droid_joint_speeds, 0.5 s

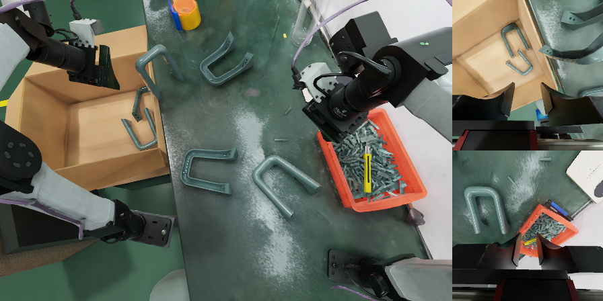R joints 28 101 90 -68 -3 -26, 301 -160 144, 13 13 -98, 81 -59 3, 35. L joints 26 108 91 -53 16 28, 379 458 121, 41 -10 -90, -10 -99 6, 61. Camera 86 14 610, 27 13 -95, 17 -98 -8

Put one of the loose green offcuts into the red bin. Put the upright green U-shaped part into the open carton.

[0.18, 0.29, 0.26, -0.01, -0.08, -0.52, 0.60, -0.20, 0.26, 0.73, -0.50, 0.16, 0.29, 0.29]
